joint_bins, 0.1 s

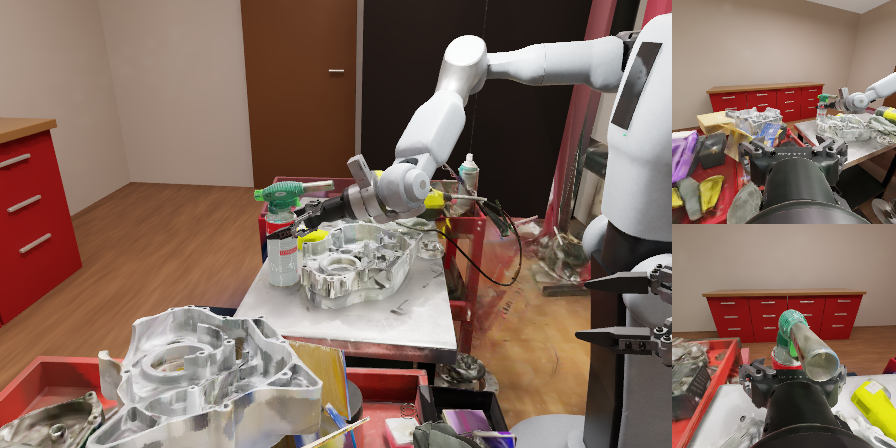R joints -161 -87 84 70 121 24 57, 749 3 127, 93 -6 -37, -7 -100 0, 101. L joints 103 -71 -106 -116 -25 31 79, 298 465 263, 89 -37 -27, -38 -93 2, 102. Camera 492 908 531, 12 -91 -39, -99 -13 0

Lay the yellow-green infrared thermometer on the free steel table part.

130 130 128 136 127 130 133 254 128 128 128 128 128 128 128 255
